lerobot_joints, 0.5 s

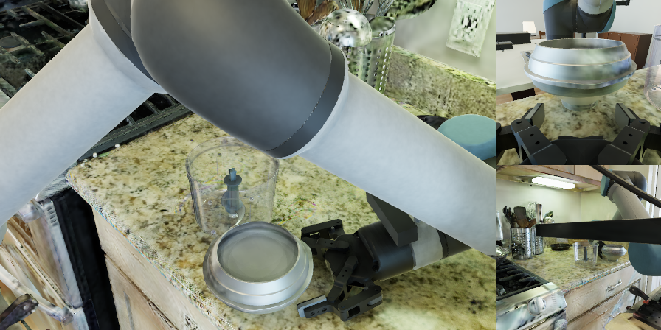R joints -210 -39 75 -49 -95 -181, 426 -119 16, -88 42 -22, 44 90 0, 85. Camera 86 -433 552, 52 61 -60, 76 -64 0
{"j1.pos": -210.5, "j2.pos": -39.0, "j3.pos": 75.4, "j4.pos": -48.9, "j5.pos": -94.6, "j6.pos": -181.0, "grip.pos": 100}

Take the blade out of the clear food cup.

{"j1.pos": -210.3, "j2.pos": -38.0, "j3.pos": 73.0, "j4.pos": -47.6, "j5.pos": -94.5, "j6.pos": -180.9, "grip.pos": 99}
